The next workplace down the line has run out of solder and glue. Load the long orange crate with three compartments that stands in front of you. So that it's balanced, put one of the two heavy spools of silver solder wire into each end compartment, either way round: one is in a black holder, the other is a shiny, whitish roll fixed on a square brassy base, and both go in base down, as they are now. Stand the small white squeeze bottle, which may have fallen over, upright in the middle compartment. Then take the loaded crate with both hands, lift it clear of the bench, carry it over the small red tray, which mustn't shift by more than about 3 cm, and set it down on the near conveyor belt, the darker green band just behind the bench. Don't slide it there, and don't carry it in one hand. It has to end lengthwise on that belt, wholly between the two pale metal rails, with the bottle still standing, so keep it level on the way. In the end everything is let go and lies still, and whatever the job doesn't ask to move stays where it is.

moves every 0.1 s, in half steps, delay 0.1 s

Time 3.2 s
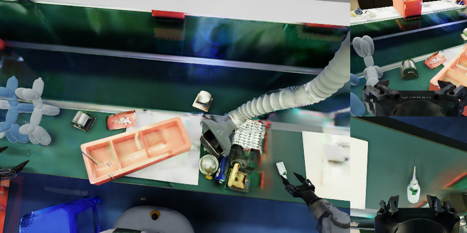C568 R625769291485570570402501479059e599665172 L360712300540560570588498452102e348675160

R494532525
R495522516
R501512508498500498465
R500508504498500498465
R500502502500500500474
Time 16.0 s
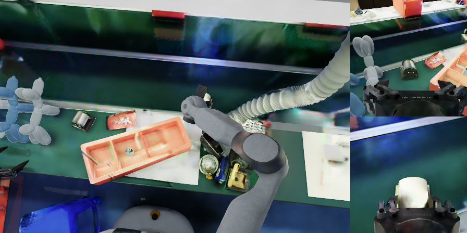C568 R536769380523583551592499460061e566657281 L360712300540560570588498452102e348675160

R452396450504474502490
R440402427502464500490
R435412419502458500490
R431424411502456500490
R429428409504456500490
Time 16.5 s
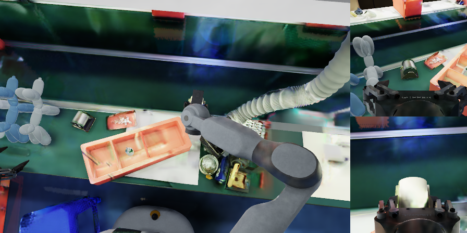C568 R524749364508583555599500486061e577643271 L360712300540560570588498452102e348675160

R418448408502456502490
R412466409502456502490
R407492413502458500490
R403508418502458500490
R412516431502468500490e491514515
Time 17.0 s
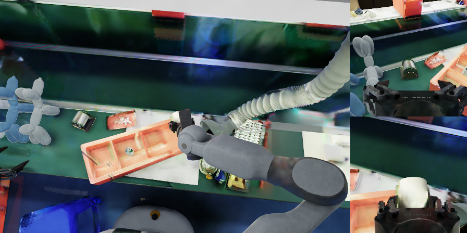C568 R506742343488583555598500520061e584636262 L360712300540560570588498452102e348675160

R425518442500482500490e484518523
R445510464502492502490
R458498479
R482494495
R490490503
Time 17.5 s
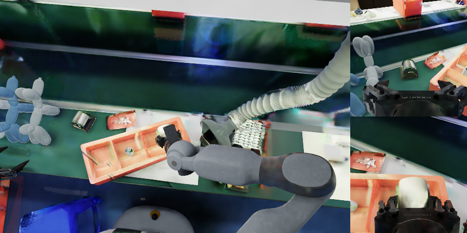C568 R490747330480583552593500536061e581640267 L360712300540560570588498452102e348675160

R495490506
R495490506
R496490506
R497488508
R496490506
R498494504
R500496504
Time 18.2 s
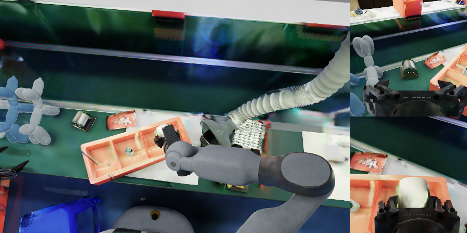C568 R489746330479582553593500536061e580640267 L360712300540560570588498452102e348675160

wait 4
R500512502500498500490
R500526504500494500490
R504552500
R504570496
R502576494
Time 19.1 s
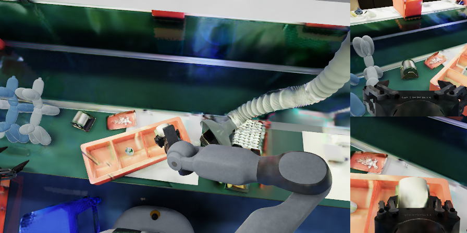C568 R489749332478581554592500538061e580642268 L360712300540560570588498452102e348675160

R502576494
R504562496
R504550494
R502534496
R502530494
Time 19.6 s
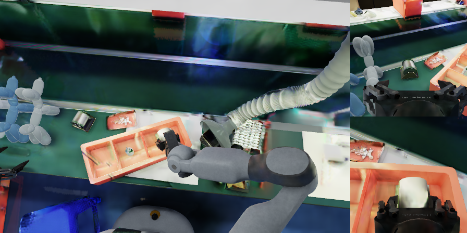C568 R489765332478582553592500538061e577650272 L360712300540560570588498452102e348675160

R500520494498500498514
R500514496498500498513
R502510496498500500511
R505512492e494492504
R505514490e494492504
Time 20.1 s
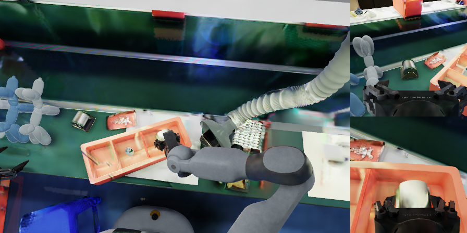C568 R488766332477581554592500538073e576651273 L360712300540560570588498452102e348675160

R505514490
R507514487
R505512490
R504508494
R502504496
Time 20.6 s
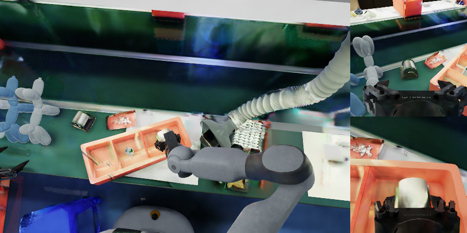C568 R489767332478582553592500538073e575650274 L360712300540560570588498452102e348675160

hold
hold
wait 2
R500488496 L505506512
R501478492 L512514521
R511448483 L528532548e465474533
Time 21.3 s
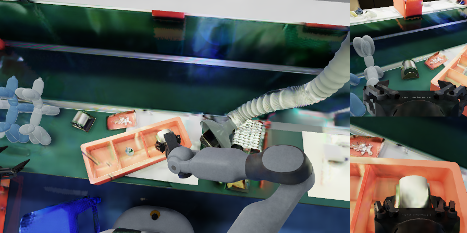C568 R489767330478582552592501538073e576649272 L360713302539560570588499452102e347675162

R514422477 L540544567502502498500e450466552
R552416494500500500500 L555564584500506500500
R589424511498500498500 L556572598
R606448526498504498481 L563572605
R593464529500502498481 L558574604498502500500e438472633
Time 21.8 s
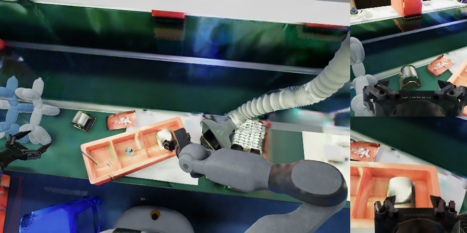C568 R501751328478584550592501539071e586639260 L371726323540559570587499451102e334672181

R568482525500502498468 L554578602492500505500e442454655
R548488520500502500478 L550586600485498509500
R523494510500502500486 L536576575469492517500
R513496507 L520564553456486524500
R502498504 L505536518456486524495
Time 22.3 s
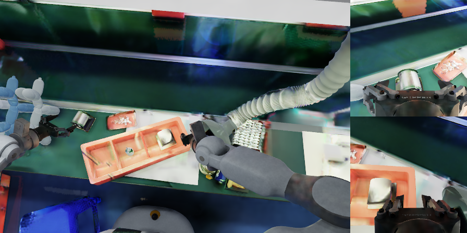C568 R513748331479584550593501538037e592637251 L384745345532573560589498455102e324662219

R500496502 L483514493458486523495
R500496502 L487504493477492512500
R500498502 L473502490481492514500e523396558
L465498491481490514500e528400550
L478496500491494507500
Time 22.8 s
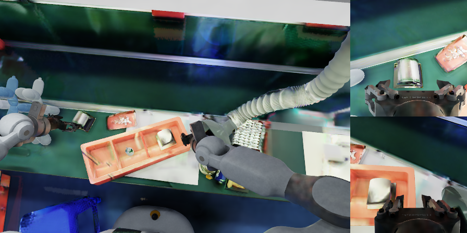C568 R513748332479584550593501538037e592636251 L385749344520589542592497461097e327646242

L492500501
L496504496
hold
hold
hold
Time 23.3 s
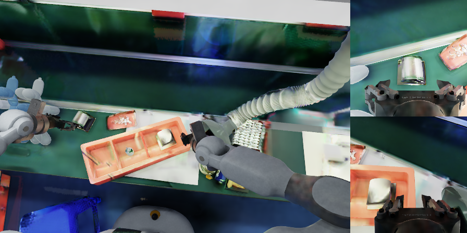C568 R513748332479584550593500538037e592636251 L383749344516591539593498464097e329639246

hold
L502510504
L503518510
L508542519e535454559
L510558527e547452581
L504572526
L504576528
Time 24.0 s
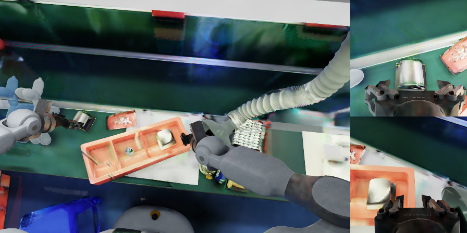C568 R513748332479584550593500538037e592636251 L385757348517591539593498464097e335633257

L506558526
L504542520
L503526516
L503520512
L503510508502498500460
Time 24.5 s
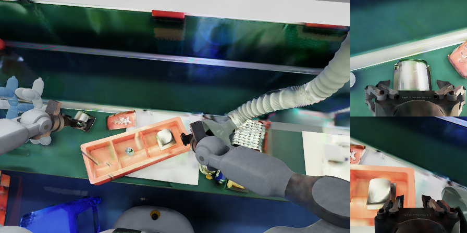C568 R513748332479584550593500538037e592636251 L386769353516591539593499464097e342635268

L502506504502498500460e511494511
L504504500500500500464e509492509
L504502500498502500484
L502500500500500500486
L502498500500500500486
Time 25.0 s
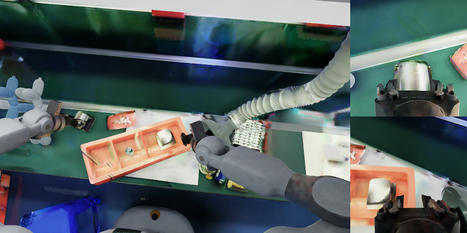C568 R513748332479584550593500538037e592636251 L386770354516591539593499464067e343634270

L502500500500500500486
hold
hold
L502488498
L504474498
L510446495
